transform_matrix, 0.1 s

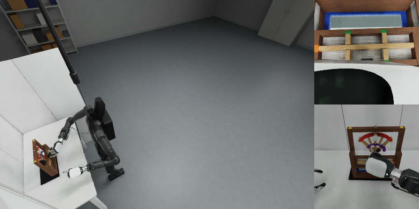R 524 6 187, 86 -1 -50, 2 100 2, 22, tips -58 132 172, -53 177 166, -41 122 106, -58 127 97, -85 124 93. L 404 264 171, 66 -61 -44, 69 26 67, 48, tips -5 118 188, -5 186 181, 5 124 115, 24 130 113, 45 130 116. Camera -29 1224 1692, -37 -59 -72, -84 53 0
right matrix: -0.502 0.019 0.865 0.524 0.028 1.000 -0.006 0.006 -0.865 0.021 -0.502 0.187; gripper: 0.022; thumb: -0.058 0.132 0.172; index: -0.053 0.177 0.166; middle: -0.041 0.122 0.106; ring: -0.058 0.127 0.097; little: -0.085 0.124 0.093
left matrix: 0.302 0.693 0.655 0.404 0.747 0.256 -0.614 0.264 -0.593 0.675 -0.440 0.171; gripper: 0.048; thumb: -0.005 0.118 0.188; index: -0.005 0.186 0.181; middle: 0.005 0.124 0.115; ring: 0.024 0.130 0.113; little: 0.045 0.130 0.116

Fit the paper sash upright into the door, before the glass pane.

right matrix: -0.510 0.017 0.860 0.523 0.020 1.000 -0.008 0.006 -0.860 0.013 -0.510 0.182; index: -0.053 0.176 0.166
left matrix: 0.302 0.693 0.655 0.404 0.747 0.255 -0.614 0.264 -0.592 0.675 -0.440 0.170; gripper: 0.050
